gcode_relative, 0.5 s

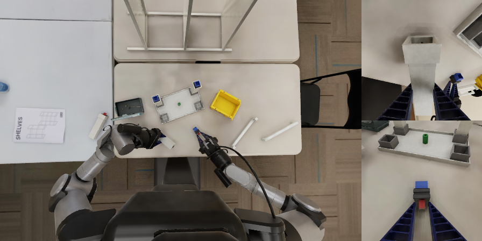R 232 -148 20, 65 51 -56, 61 -79 0, 25. L 210 71 58, -7 -51 -86, 83 -51 24, 34. Camera 299 0 849, 2 -4 -100, 0 -100 4

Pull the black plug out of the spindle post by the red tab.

T1 G91 G1 X0.0 Y0.0 Z0.0 A0.0 B0.0 C0.0 S26.0
T2 G91 G1 X3.1 Y4.9 Z10.3 A-7.8 B6.1 C-0.8 S0.0
